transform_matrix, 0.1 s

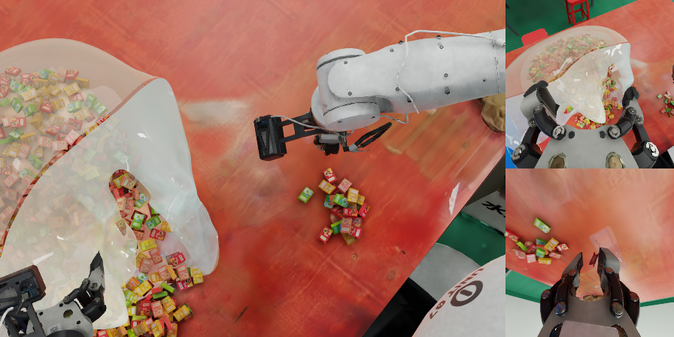R 395 -124 51, 3 6 -100, 85 -52 0, 27. L 460 331 291, 79 -25 -56, -31 -95 0, 120. Camera 253 157 1203, 15 -13 -98, -66 -75 0
right matrix: 0.520 0.854 0.033 0.395 0.851 -0.521 0.062 -0.124 0.070 -0.004 -0.998 0.051; gripper: 0.027
left matrix: 0.530 -0.305 0.791 0.460 -0.174 -0.952 -0.251 0.331 0.830 -0.005 -0.558 0.291; gripper: 0.120

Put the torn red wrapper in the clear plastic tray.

right matrix: 0.547 0.836 0.036 0.413 0.834 -0.549 0.062 -0.139 0.071 -0.004 -0.997 0.048; gripper: 0.000
